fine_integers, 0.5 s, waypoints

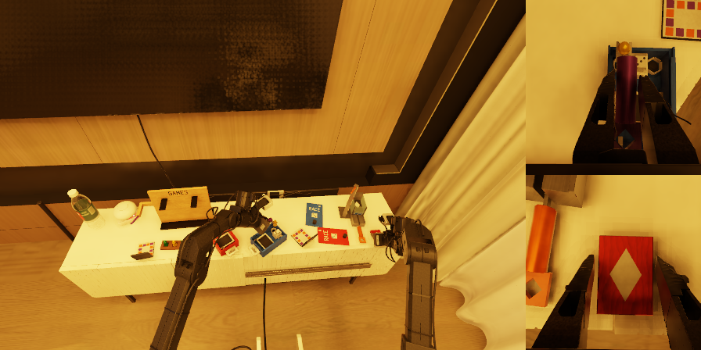R 502 -483 18, 69 1 -73, 3 -100 1, 44. L 526 2 121, 41 -59 -70, -82 -58 1, 16. Camera -51 62 965, 70 -5 -71, -6 -100 1
50181,-48269,1805,-29166,-435,-11637,4403,52603,249,12075,23100,-11934,9689,1565

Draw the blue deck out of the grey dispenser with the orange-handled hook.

49537,-44834,4870,-29494,435,-10915,5443,52553,510,9907,23143,-11816,9569,0
